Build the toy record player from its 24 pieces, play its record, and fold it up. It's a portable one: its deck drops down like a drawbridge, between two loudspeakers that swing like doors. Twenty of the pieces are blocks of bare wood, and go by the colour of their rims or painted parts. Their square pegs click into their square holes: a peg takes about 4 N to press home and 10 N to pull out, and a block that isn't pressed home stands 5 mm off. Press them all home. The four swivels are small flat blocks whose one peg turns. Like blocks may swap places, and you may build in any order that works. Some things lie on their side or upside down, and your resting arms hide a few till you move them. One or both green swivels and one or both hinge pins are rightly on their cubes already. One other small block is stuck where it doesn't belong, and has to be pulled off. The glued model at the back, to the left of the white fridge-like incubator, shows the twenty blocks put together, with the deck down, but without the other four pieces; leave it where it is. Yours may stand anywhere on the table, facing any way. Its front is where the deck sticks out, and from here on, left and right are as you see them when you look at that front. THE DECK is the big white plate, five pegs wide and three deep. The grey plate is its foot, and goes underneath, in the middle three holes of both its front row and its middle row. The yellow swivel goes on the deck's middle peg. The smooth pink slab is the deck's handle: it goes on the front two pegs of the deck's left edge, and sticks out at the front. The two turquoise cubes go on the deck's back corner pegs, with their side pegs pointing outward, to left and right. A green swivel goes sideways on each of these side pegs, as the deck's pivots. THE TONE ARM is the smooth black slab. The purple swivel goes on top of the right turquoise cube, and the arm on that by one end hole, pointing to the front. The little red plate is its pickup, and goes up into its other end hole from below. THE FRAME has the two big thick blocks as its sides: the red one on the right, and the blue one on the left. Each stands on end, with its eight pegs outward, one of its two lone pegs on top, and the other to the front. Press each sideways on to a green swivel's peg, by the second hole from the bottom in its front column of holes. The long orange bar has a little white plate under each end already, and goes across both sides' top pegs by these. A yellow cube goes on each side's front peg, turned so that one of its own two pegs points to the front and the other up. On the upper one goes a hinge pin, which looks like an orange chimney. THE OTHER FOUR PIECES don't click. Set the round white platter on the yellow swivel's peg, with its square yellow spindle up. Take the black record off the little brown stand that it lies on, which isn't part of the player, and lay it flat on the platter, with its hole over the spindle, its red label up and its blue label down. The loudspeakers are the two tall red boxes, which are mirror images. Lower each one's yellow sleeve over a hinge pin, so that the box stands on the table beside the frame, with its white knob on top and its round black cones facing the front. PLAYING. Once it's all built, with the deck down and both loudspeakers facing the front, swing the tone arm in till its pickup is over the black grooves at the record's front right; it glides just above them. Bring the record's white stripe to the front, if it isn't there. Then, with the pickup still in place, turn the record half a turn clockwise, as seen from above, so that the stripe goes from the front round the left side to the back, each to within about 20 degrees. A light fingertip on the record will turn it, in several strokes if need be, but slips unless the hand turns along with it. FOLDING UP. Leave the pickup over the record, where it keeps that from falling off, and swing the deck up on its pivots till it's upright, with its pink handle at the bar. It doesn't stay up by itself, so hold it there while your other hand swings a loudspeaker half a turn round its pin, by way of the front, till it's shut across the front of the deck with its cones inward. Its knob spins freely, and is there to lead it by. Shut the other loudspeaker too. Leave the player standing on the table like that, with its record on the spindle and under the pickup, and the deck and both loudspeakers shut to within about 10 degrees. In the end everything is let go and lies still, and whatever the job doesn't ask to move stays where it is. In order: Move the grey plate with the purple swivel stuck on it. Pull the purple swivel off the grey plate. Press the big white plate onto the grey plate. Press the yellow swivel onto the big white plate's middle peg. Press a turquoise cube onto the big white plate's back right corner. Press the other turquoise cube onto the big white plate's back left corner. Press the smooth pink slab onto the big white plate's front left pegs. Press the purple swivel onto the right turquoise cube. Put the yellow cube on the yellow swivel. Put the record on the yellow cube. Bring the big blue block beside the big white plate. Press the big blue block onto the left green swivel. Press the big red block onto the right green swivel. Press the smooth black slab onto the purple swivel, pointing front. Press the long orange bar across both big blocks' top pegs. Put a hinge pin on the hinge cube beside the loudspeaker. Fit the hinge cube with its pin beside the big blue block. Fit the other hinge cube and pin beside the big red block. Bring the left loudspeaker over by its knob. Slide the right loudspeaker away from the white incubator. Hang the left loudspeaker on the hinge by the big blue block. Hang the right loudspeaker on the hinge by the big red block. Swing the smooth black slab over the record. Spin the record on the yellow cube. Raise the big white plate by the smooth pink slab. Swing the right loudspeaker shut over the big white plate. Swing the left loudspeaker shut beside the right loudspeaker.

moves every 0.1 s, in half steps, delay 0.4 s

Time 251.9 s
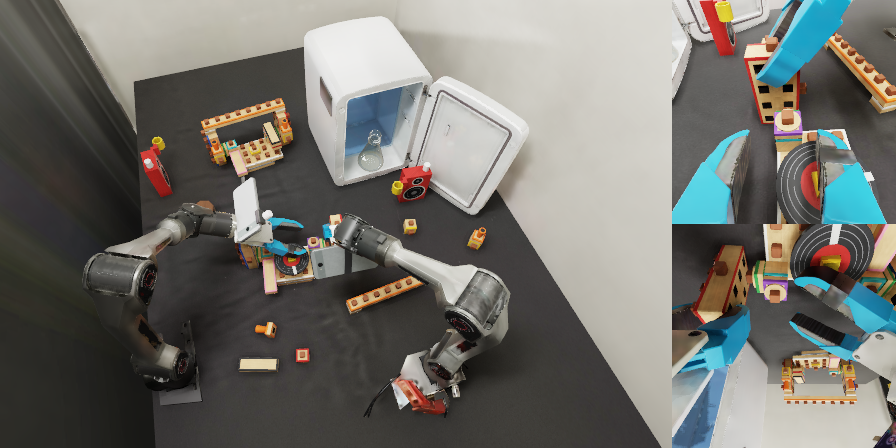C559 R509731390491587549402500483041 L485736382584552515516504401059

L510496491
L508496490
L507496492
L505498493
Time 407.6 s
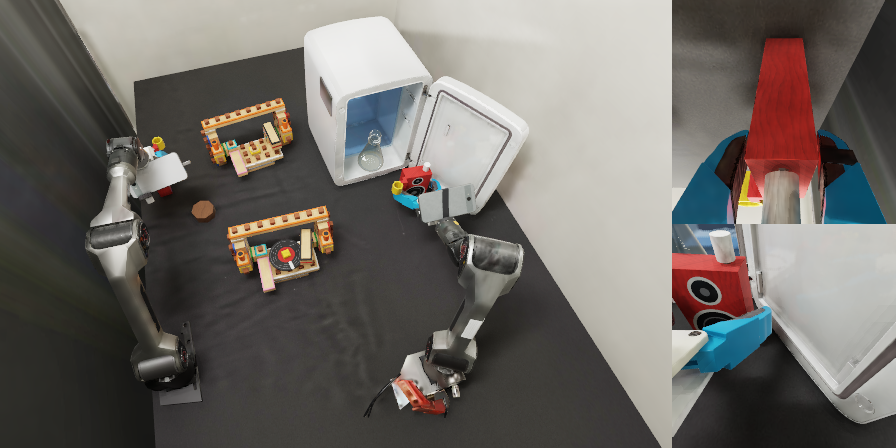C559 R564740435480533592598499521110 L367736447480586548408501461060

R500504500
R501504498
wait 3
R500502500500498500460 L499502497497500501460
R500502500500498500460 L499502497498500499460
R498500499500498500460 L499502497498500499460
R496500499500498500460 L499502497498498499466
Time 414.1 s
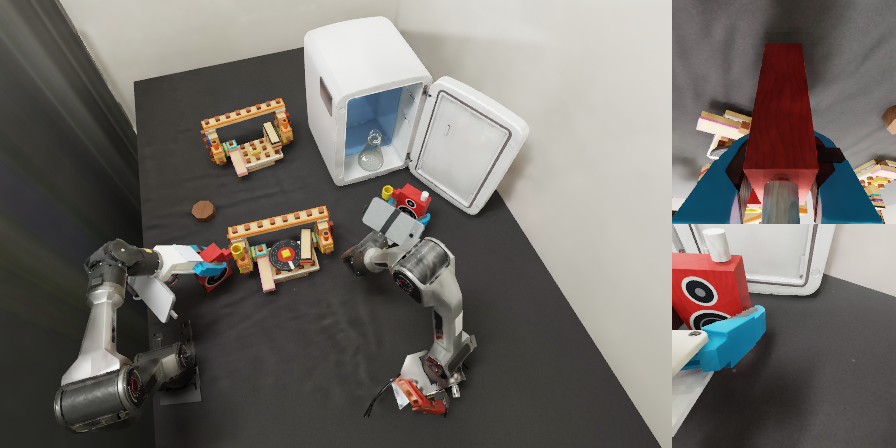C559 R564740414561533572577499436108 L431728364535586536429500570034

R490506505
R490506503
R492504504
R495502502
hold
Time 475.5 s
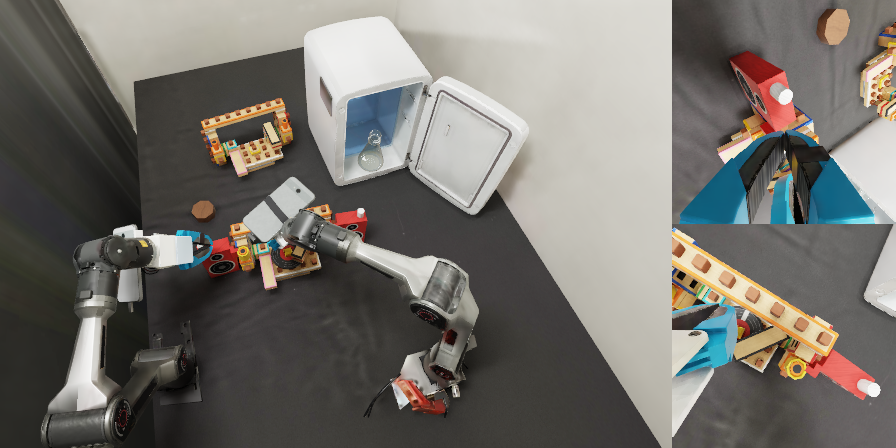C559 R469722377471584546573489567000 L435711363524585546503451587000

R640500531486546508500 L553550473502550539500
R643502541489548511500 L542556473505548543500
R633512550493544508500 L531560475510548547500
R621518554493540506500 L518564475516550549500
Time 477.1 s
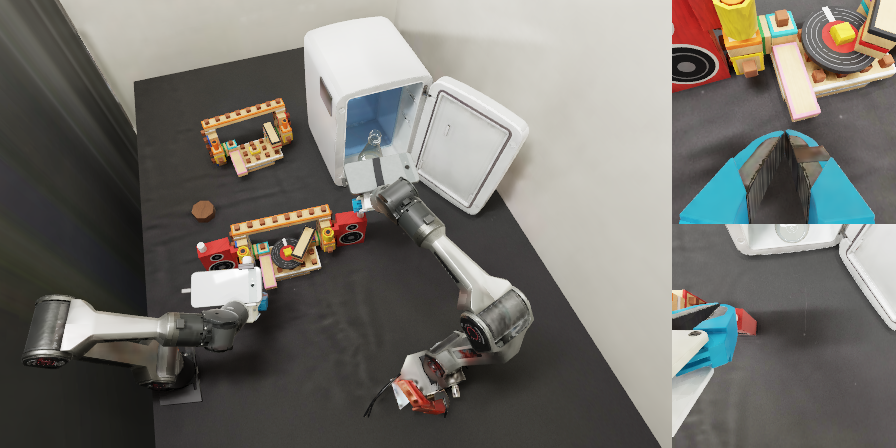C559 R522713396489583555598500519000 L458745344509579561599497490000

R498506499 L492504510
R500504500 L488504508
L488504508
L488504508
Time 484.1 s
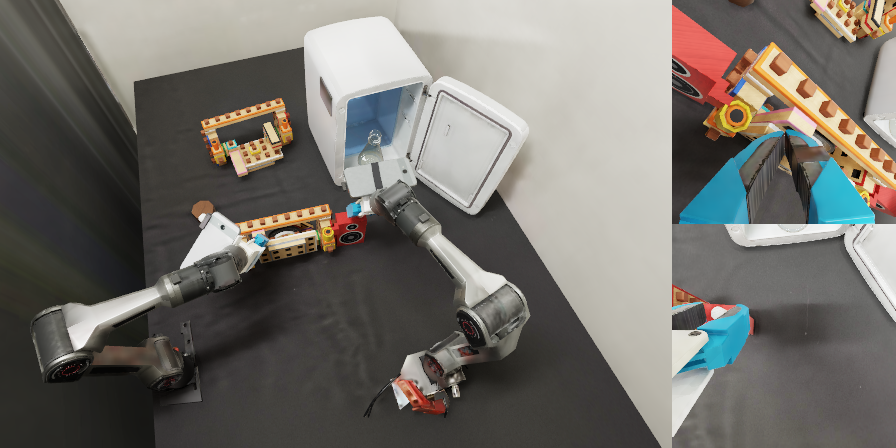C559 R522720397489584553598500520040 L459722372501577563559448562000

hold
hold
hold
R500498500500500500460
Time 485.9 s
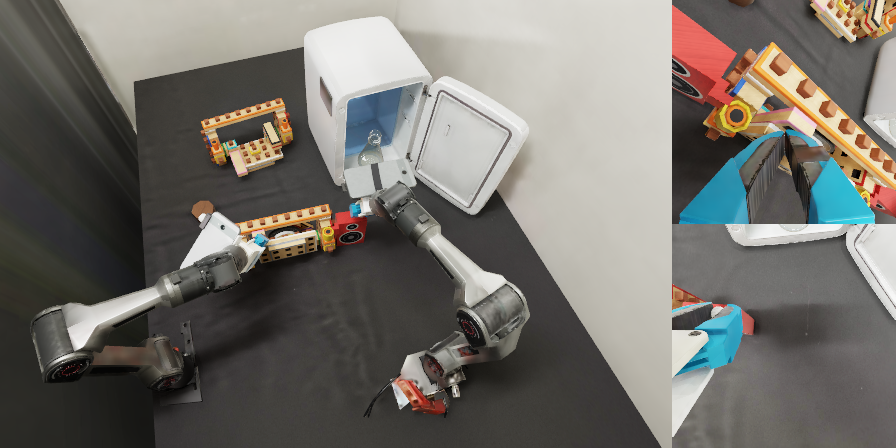C559 R522721397489584553598500520017 L459722372501577563559448562000

R503500418500472500490
R490500417500468500490
R482500416500466500490
R473500419498462499490
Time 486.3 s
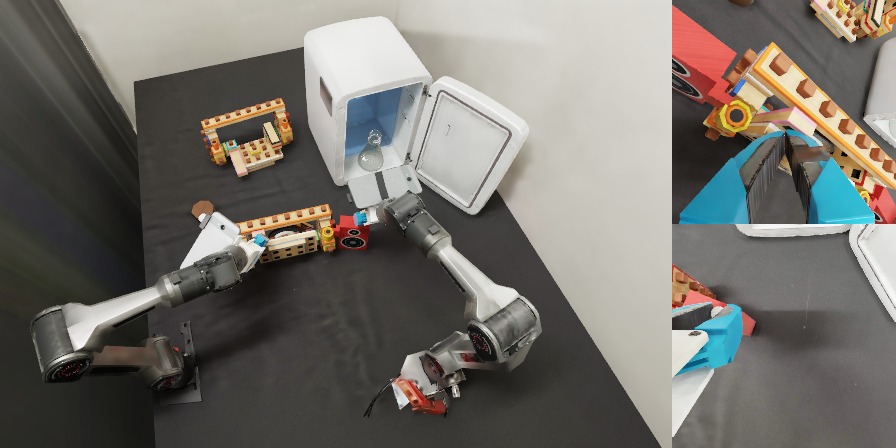C559 R524721388485584552596499529017 L459722372501577563559448562000

R464500418498460499490
R451500424498458499490
R444500428500456500490
R434498437500456500490
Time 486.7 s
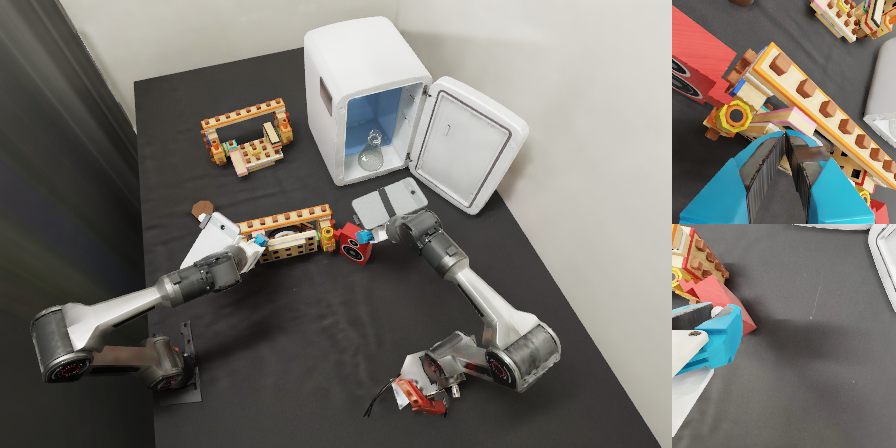C559 R523721376477584549590499544017 L459722372501577563559448562000

R427498443499458502490
R423498454500460500490
R420498464500462500490
R417496476500466500490
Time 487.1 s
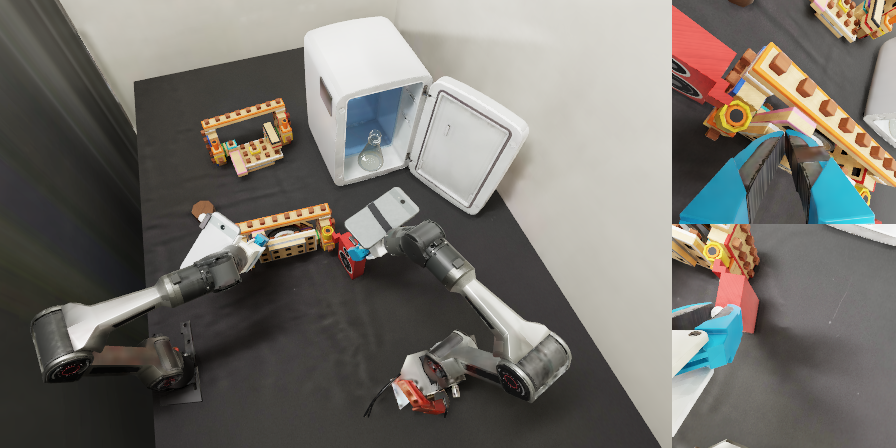C559 R515721365466585541576499565017 L459722372501577563559448562000

R416496484501470503490
R416496496501474503490
R415496505501478503490
R419496517501482503490
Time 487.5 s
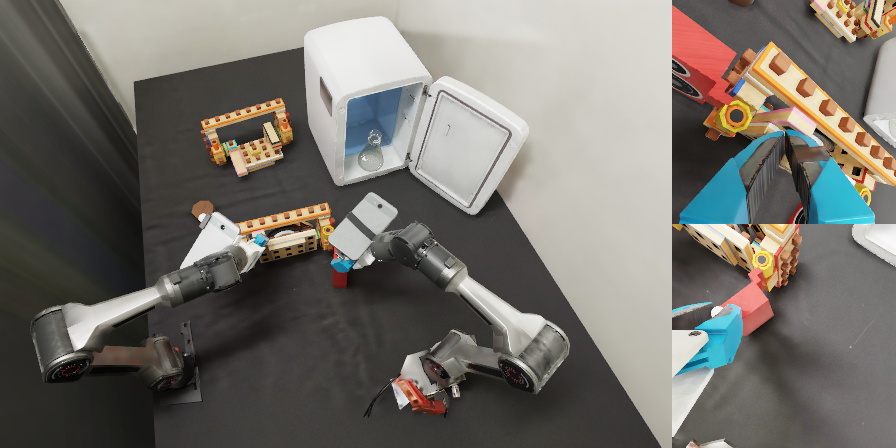C559 R504721359459585534563499578017 L459722372501577563559448562000

R423496524499488502490
R434496529500492500490
R443496532
R458496531
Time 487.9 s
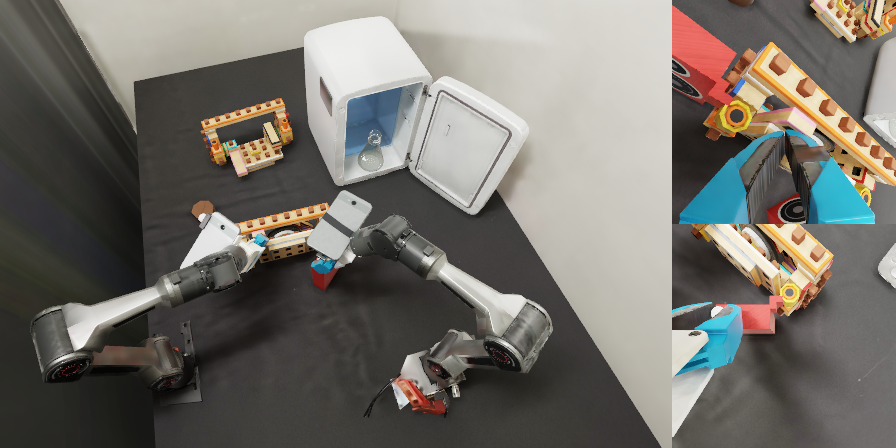C559 R490721360454585528552499586017 L459722372501577563559448562000

R468498529
R479498522
R484498515
R491498507
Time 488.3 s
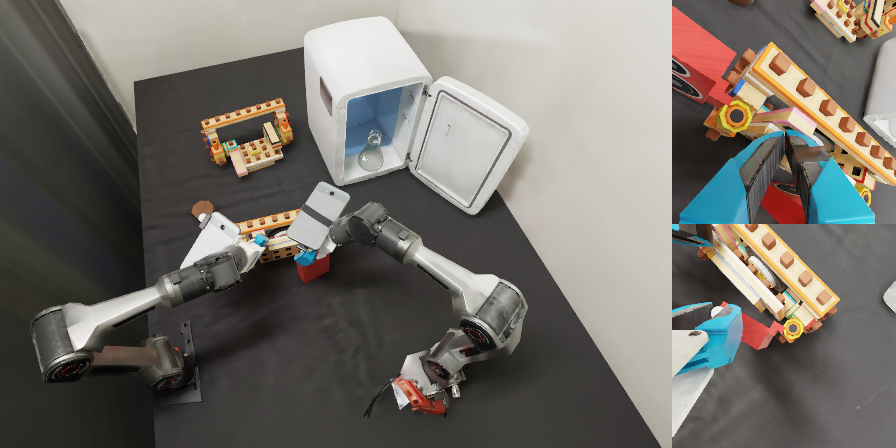C559 R482721365454584527549499587017 L459722372501577563559448562000

R496498500
R497498497
hold
hold
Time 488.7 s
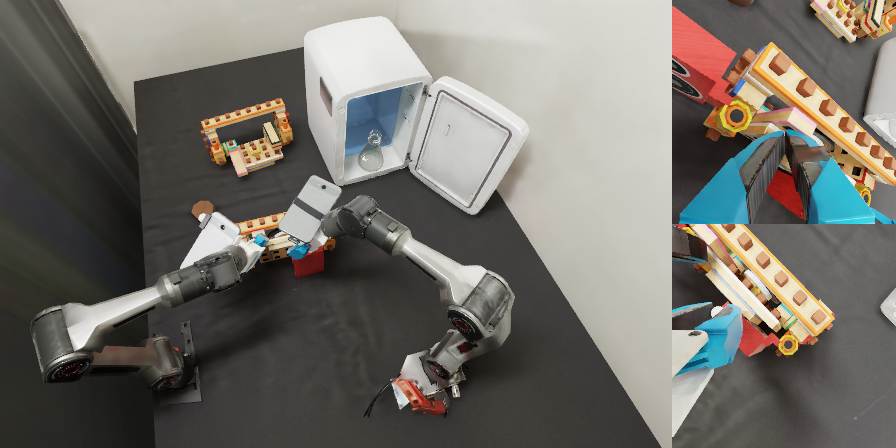C559 R479721369454584527550499587017 L459722372501577563559448562000

hold
hold
hold
hold
hold
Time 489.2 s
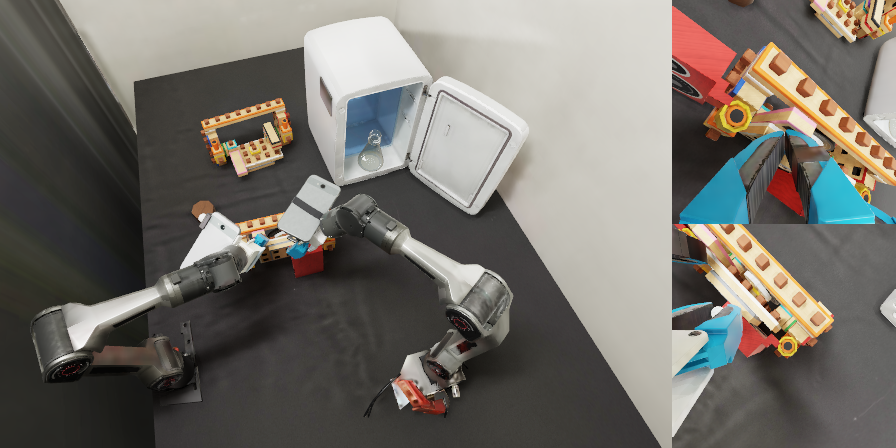C559 R479721369454585527550499587017 L459722372501577563559448562000

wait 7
R499500502499500502527
R500500500499500502527
R498500499500500500521
hold
R503500503
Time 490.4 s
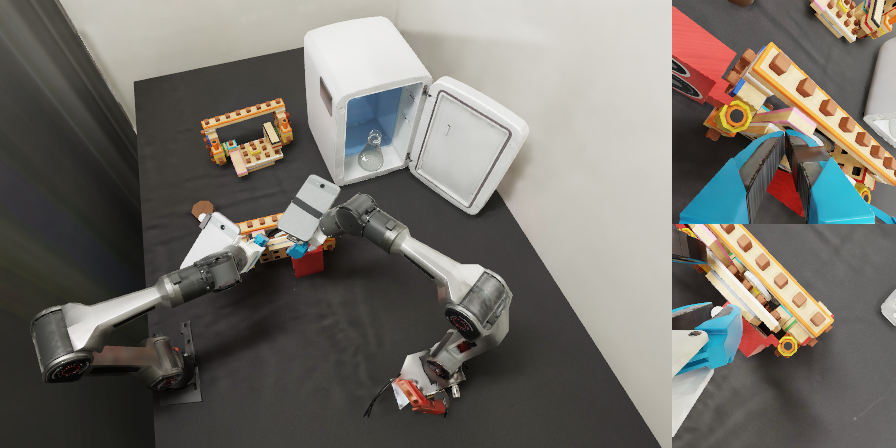C559 R479721368454585527549499587022 L459722372501577563559448562000

R505502504
R503502503
hold
hold
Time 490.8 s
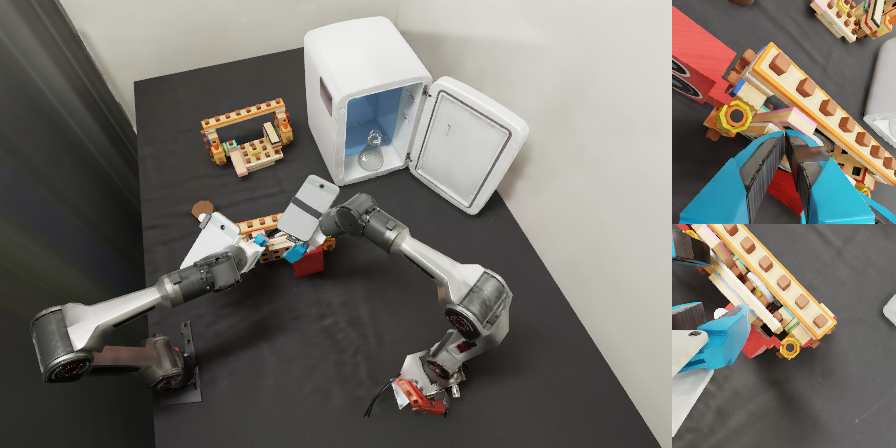C559 R479720368453584526549500587042 L459722372501577563559448562000

hold
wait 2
L502478477
R502500501 L504458455500502500500
L513494424495496496500
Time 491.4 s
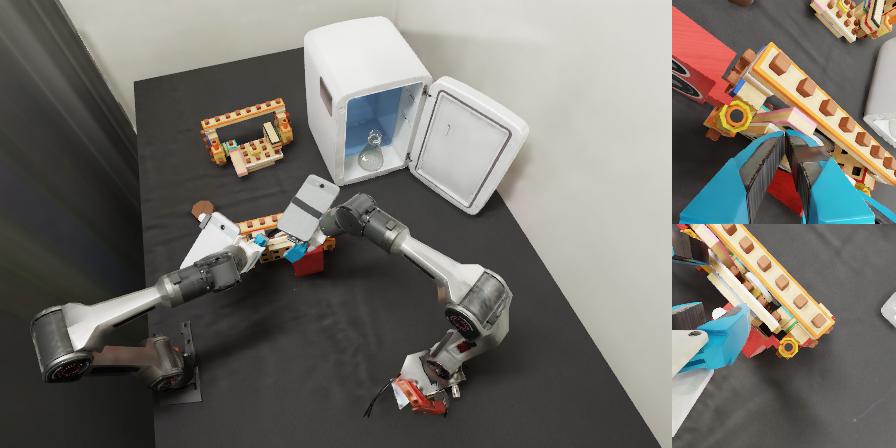C559 R479721368454585527549499587042 L459722372501577563559448562000

R500500500 L519546403490488492500
R507466494 L534588387482476480500
R515432489 L543604379478466473500
R475412493502494505500 L553594375471456464500
R434406501505490510500 L560586367464452459500
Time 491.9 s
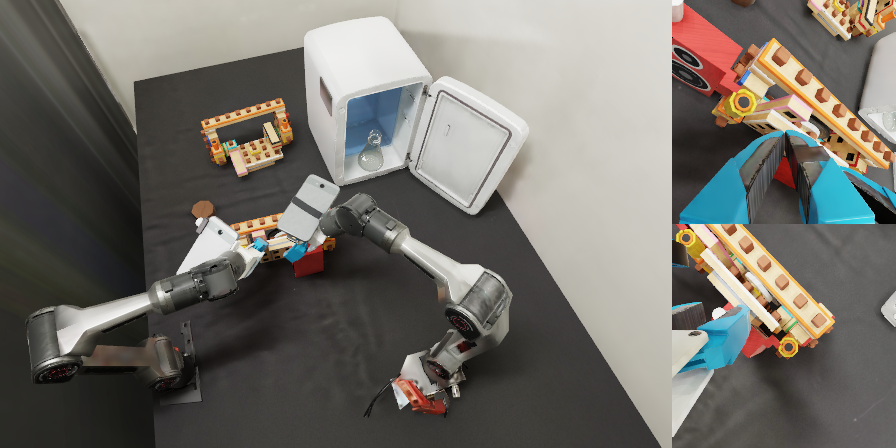C559 R479721368454585527549499587042 L462719363503578563557447563000

R384426508506484513500 L566566358457450456500
R355456506504480512500 L570554353452452457500
R339484497504478512500 L570538347448456461500
R333498491503478514500 L573524344446460463500
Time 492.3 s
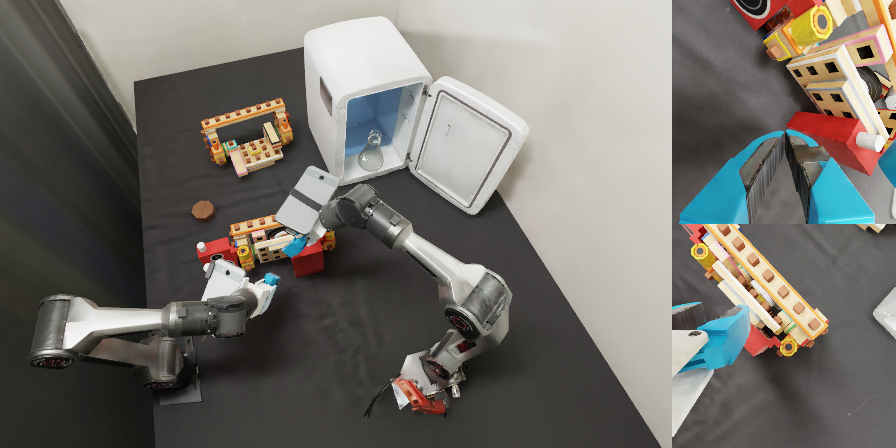C559 R475708369451583527547499588042 L471732343507584553532448579000

R339510480503478514500 L567510350445466469500
R345514476503480516500 L558502355448470474500
R368526476503484514500 L547496374454476481500
R388532480502488511500 L539494389459482483500
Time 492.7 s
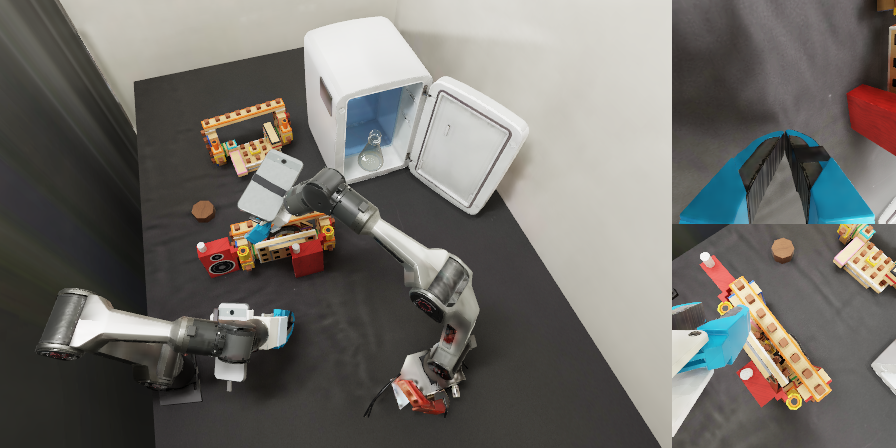C559 R450703371443578525537498593042 L482738320517593533500467594000

R423538488501492509500 L529494411468488488500
R446538495502494507500 L524494426474490490500
R469520497500496506500 L516496451484494496500
R482506497 L511500470490498498500
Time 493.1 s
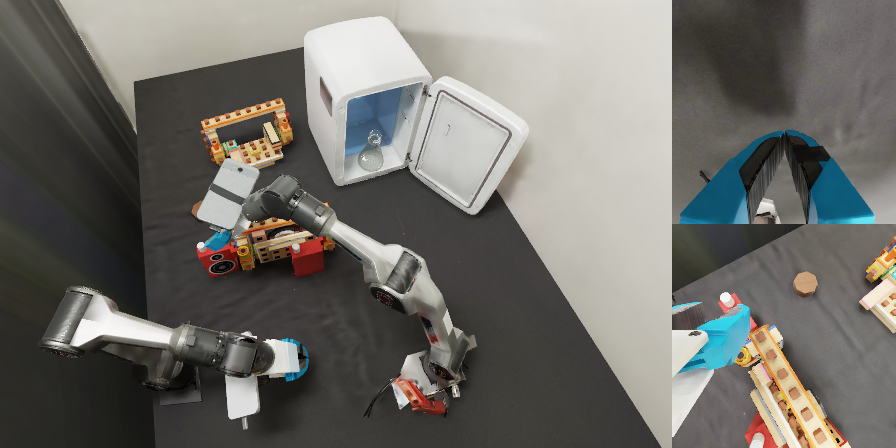C559 R428709368437575520529499596042 L490737301526596512482492598000

R491500497 L506502483
R494496498 L502506488
R494494498 L503506491
R495496496 L503506493
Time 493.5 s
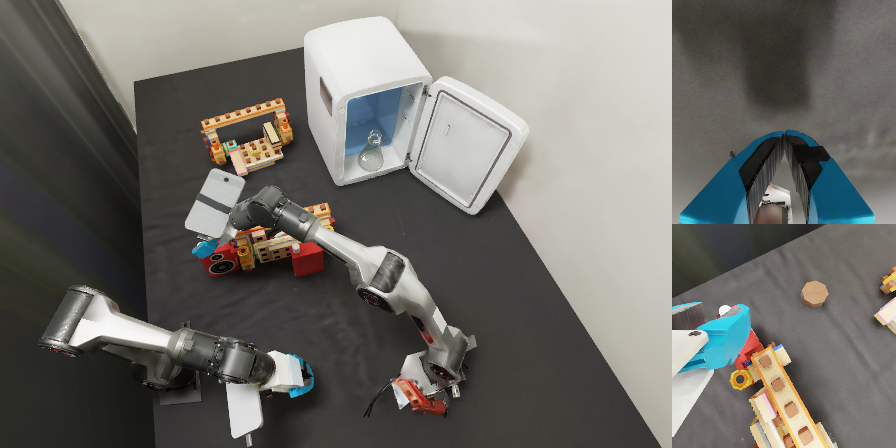C559 R423715368435574519527500596042 L492736293530595504478503598000

R495496496 L503504493
L502502494
hold
hold
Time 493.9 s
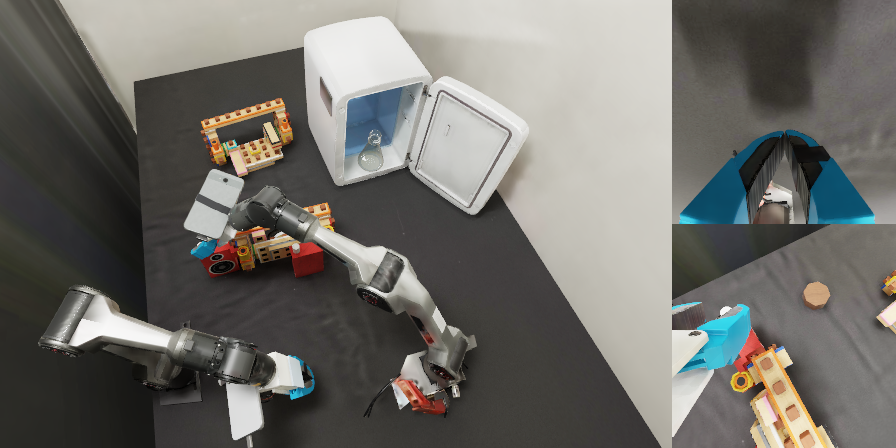C559 R422714368434573518527500596042 L492736292529596503478504597000

hold
hold
R495512502
R489524507
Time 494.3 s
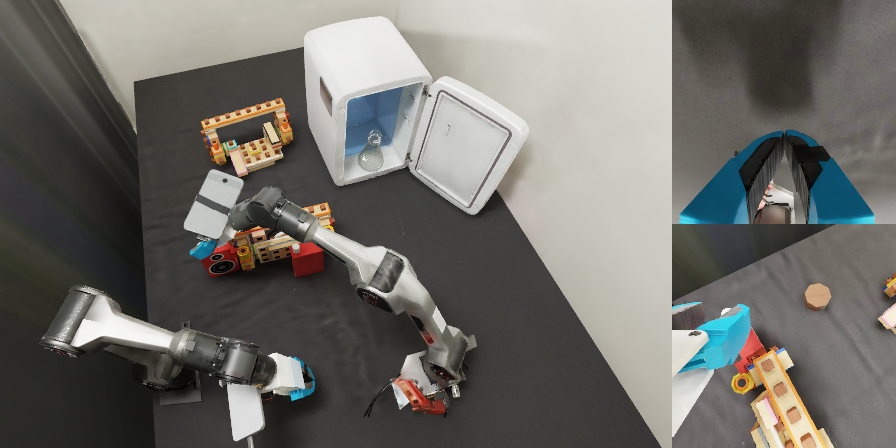C559 R422714367434573518526500596042 L493736292529596503478504598000

R489530507
R491534507501502498500
R494526504
R497516503
R499510502
R499508502
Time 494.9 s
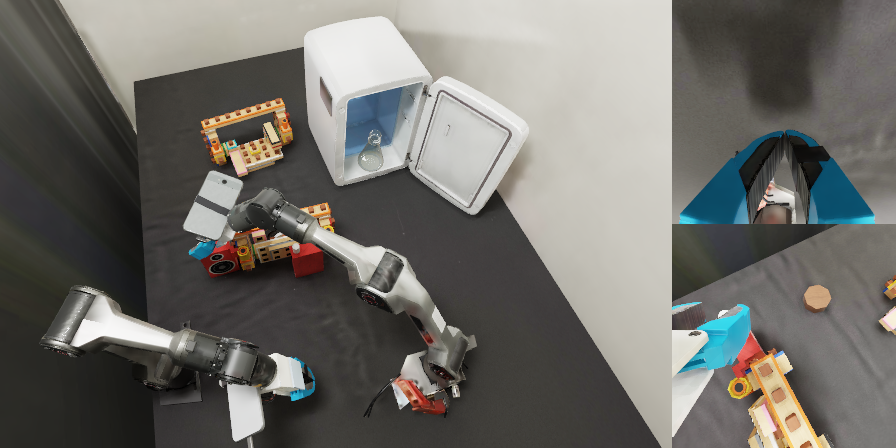C559 R420717368433572518527500596042 L493736292529596503478504598000

R501508503
R502508501
R502506501
R500504500
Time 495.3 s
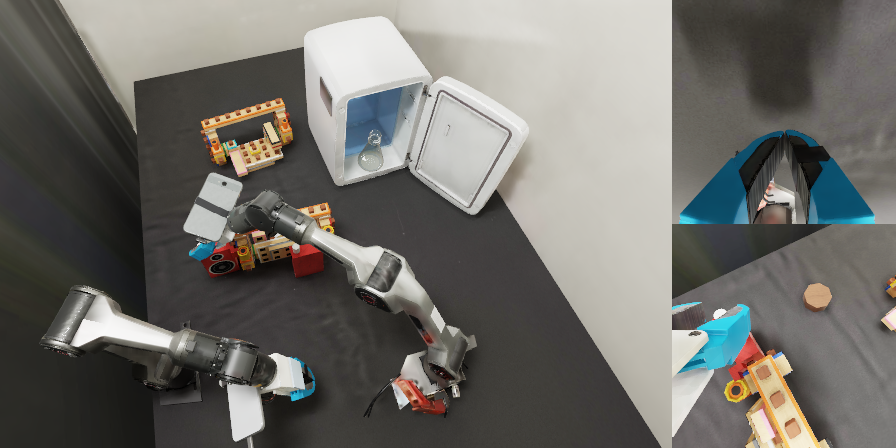C559 R420718369433572519527500596042 L493736292529596503478504598000

hold
R500500500500500500460
R500498500500500500460
R500498500500500500472
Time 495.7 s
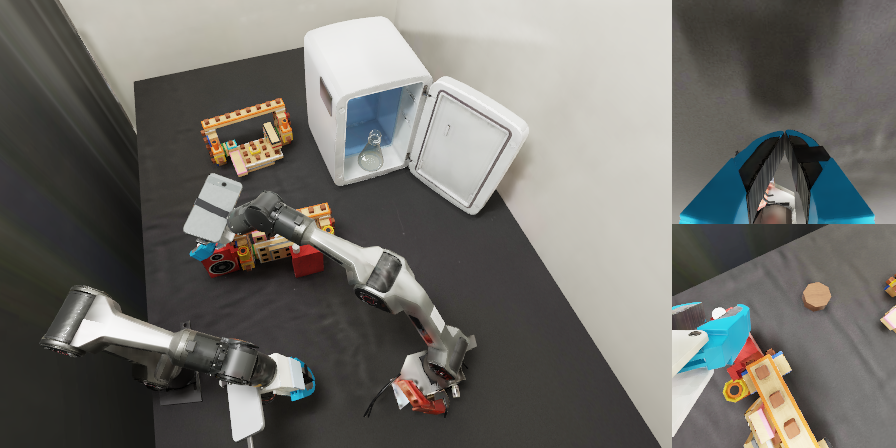C559 R420719369434573519527499596042 L493736292529596503478504598000

R500498500500500500484
R500498500500500500484
R500498500500500500484
hold
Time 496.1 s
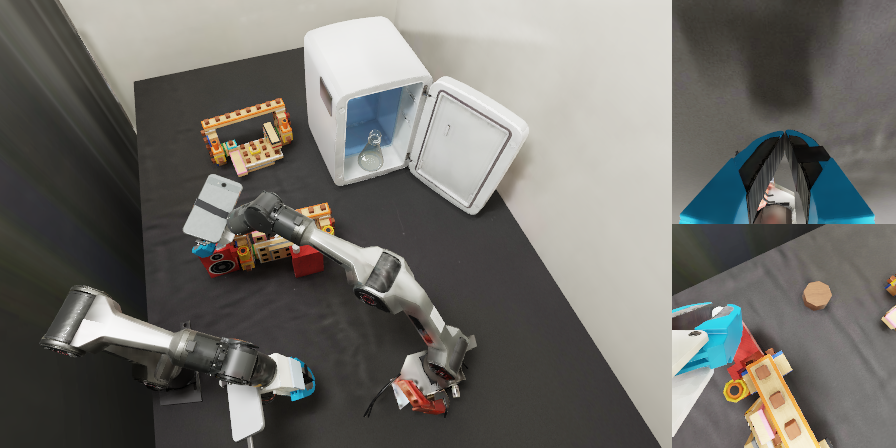C559 R420720369434573519527499596017 L493736292529596503478504598000

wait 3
R504498484500490500490
R507498470500480500490
R512500445500466500490
R516500423498458499490
R529500411496454499490
R539502406494454498490
R550502412496456499490
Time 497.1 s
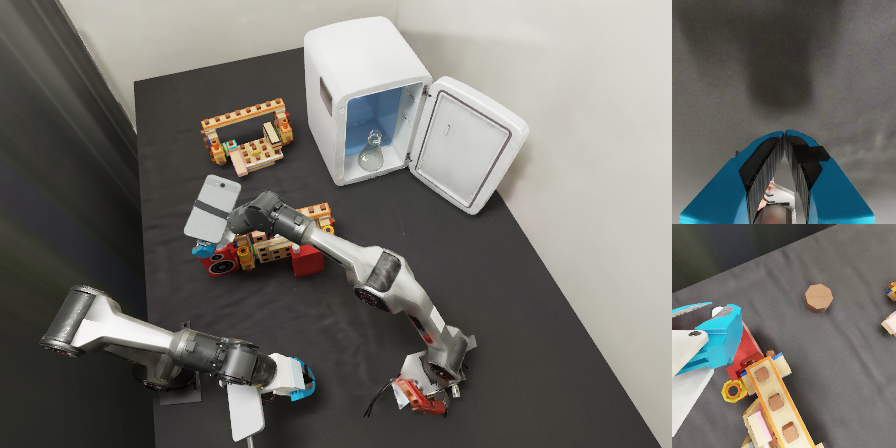C559 R420720367433572516520497598017 L493736292529596503478504598000

R560502420497460497490
R568502433497464497490
R573502442497468497490
R580502453498472499490
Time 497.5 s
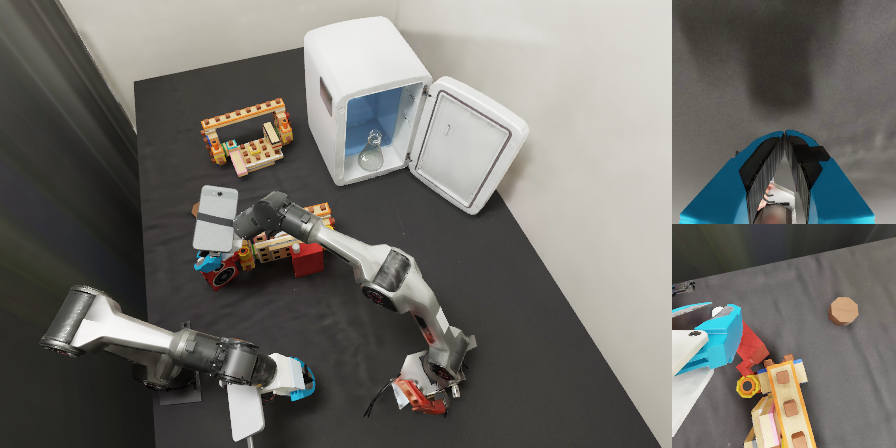C559 R424720354431572499496498600017 L493736292529596503478504598000

R584502463498476499490
R586502476498482499490
R586502487498486499490
R587502501498492499490
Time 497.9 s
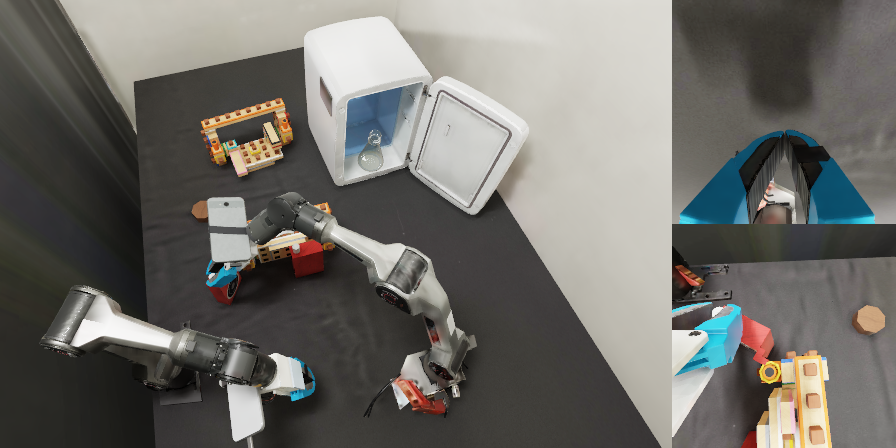C559 R435720344433573485476498597017 L493736292529596503478504598000

R586502511
R581502524498502499490
R578500531498506499490
R572500542498512499490
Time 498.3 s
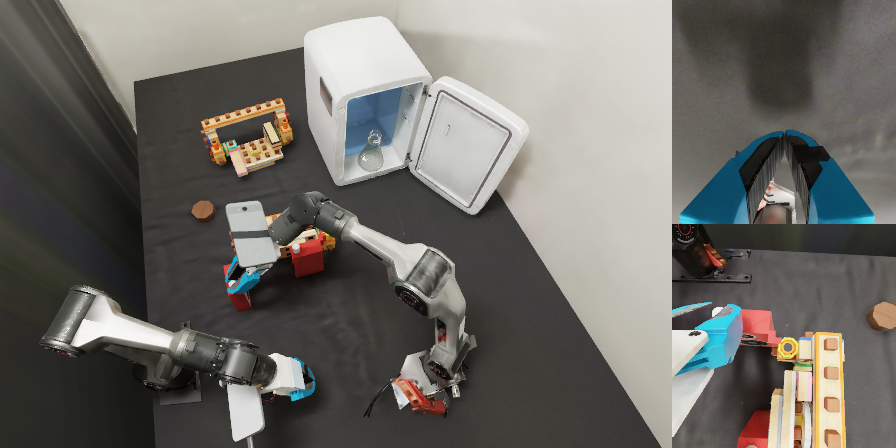C559 R447720342435573480469499595017 L493736292529596503478504598000

R567500549500516500490
R556500555499520502490
R550500561499522502490
R537498561499522502490
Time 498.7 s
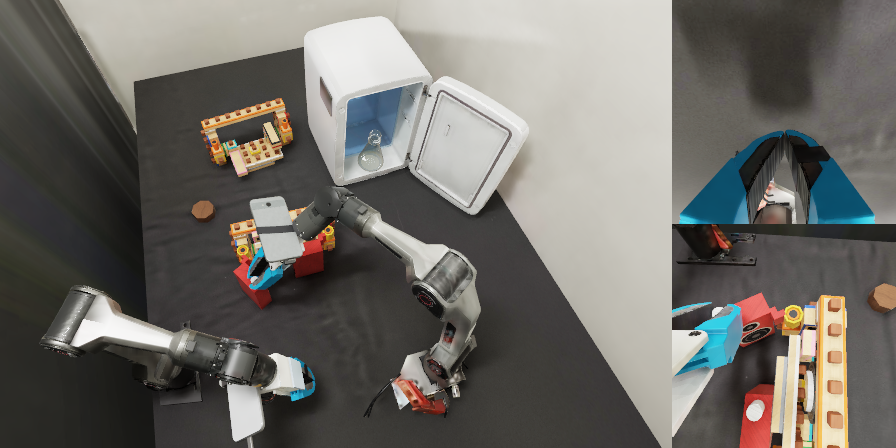C559 R459720346435573481471499596017 L493736292529596503478504598000

R530498558499522502490
R519498552499520502490
R514500548499518502490
R509498538499514502490
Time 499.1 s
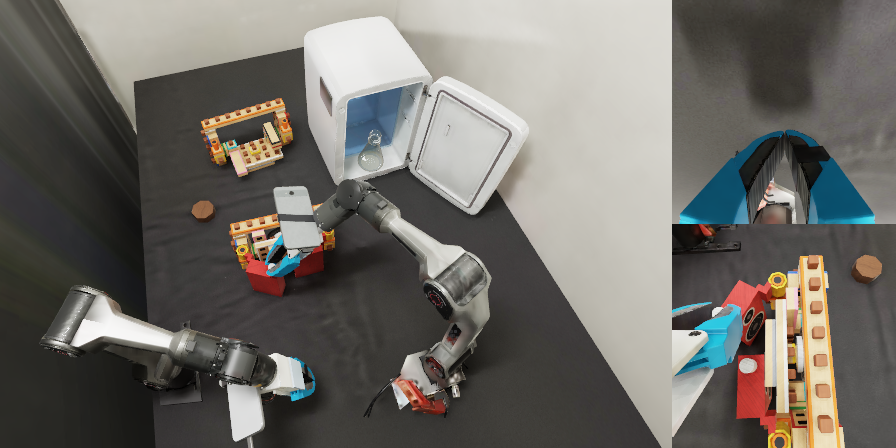C559 R468720357433573489483499598017 L493736292529596503478504598000

R507498533499512502490
R503500520499508502490
R501498513
R501498509
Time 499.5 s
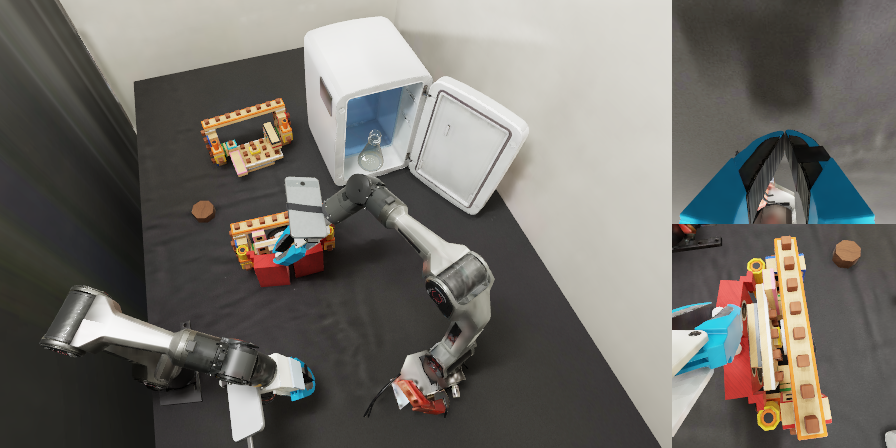C559 R469720362432573494490499599017 L493736292529596503478504598000

R501500509
R501498509
R501498509
R502500507
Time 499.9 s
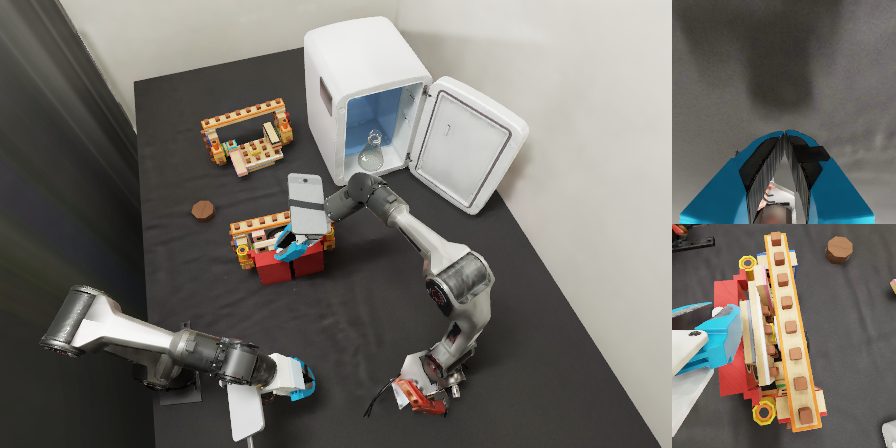C559 R470720364432573495492499600017 L493736292529596503478504598000

R500500504
hold
hold
hold
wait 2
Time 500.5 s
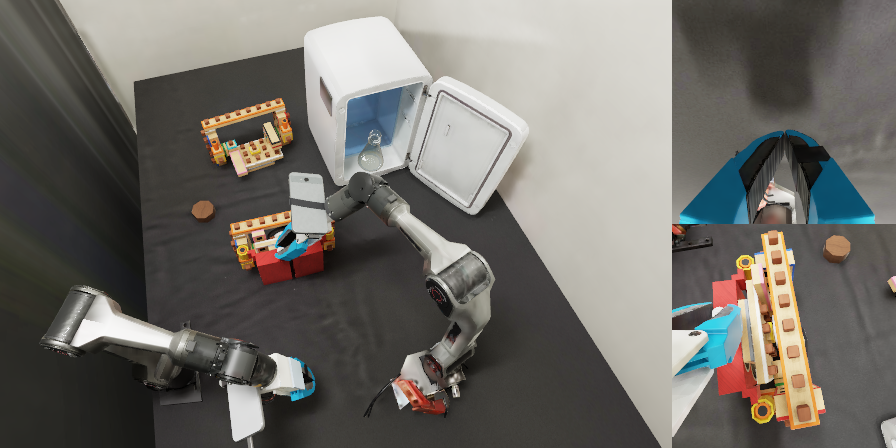C559 R470720365432573496493499600017 L493736292529596503478504598000

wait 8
R501500498500500500514
R501500498500500500512
R501500498500500500510
hold
hold
hold
hold
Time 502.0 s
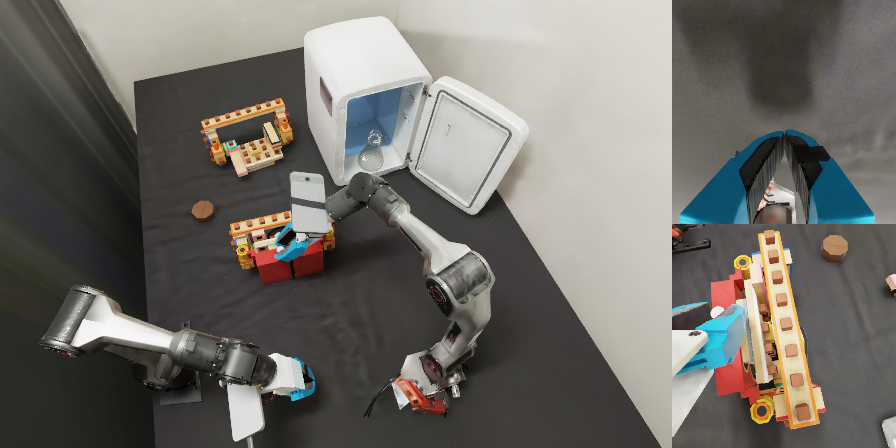C559 R470720366431573497495499600028 L493736292529596503478504598000

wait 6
R501480498 L500500500500500500540
R501458498503500503500 L500500500500500500540
R512430502505504508500 L500500500500500500540
R525412507507510511500 L500500500500500500528
R556410532515516512500 L500500500500500500515
R579414551522520510500 L500500500500500500505
R596426570525526507500
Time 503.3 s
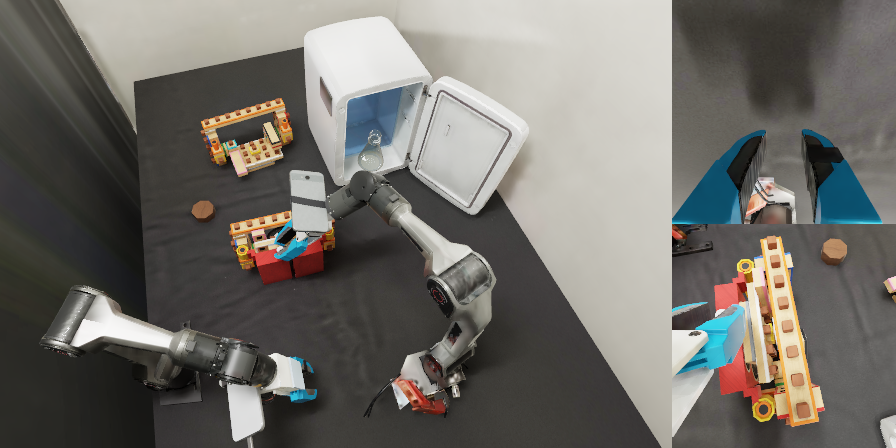C559 R470715364430572497494498600028 L493736292529596503478504598044

R599436578526528505500
R606452582527530497500
R613464585527532491500
R620482585526532482500
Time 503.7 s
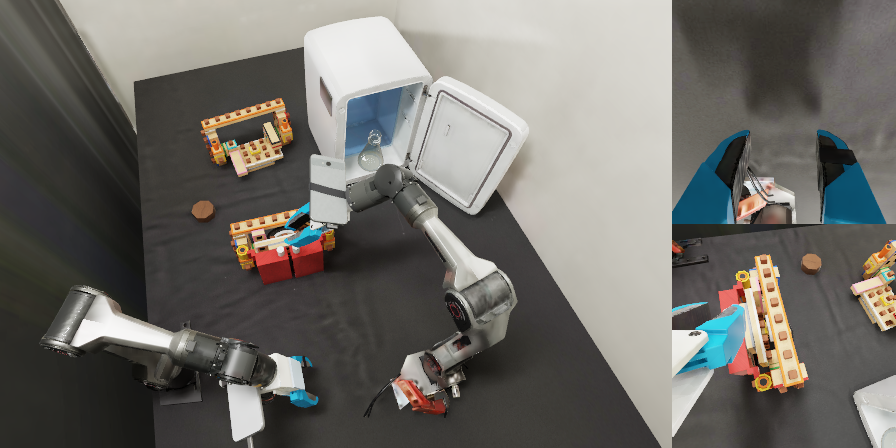C559 R483699372427566514507487599028 L493736292529596503478504598059

R623492587525530477500
R622504584524528475500
R619508581523528472500
R581504558518518481500
